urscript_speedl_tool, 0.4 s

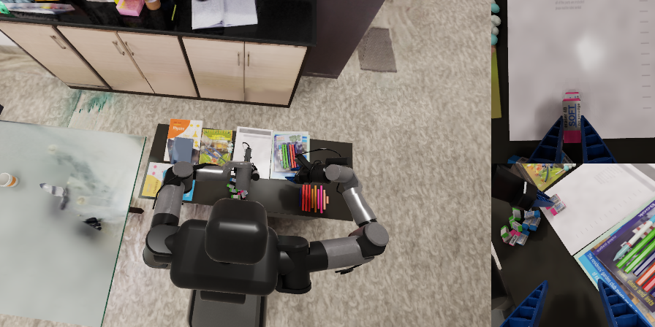R 237 1098 288, -59 78 21, 59 24 77, 54. L 17 1210 347, 5 92 40, 99 0 -11, 16. Camera 1266, 1 95 30, 100 -1 0

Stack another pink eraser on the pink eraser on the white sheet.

speedl(in_tool([0.000, 0.000, 0.000, 0.00, 0.00, 0.00]), a=5) # right
rq_move(119) # right
speedl(in_tool([-0.010, -0.001, 0.049, 0.00, 0.00, 0.00]), a=5) # left
rq_move(253) # left
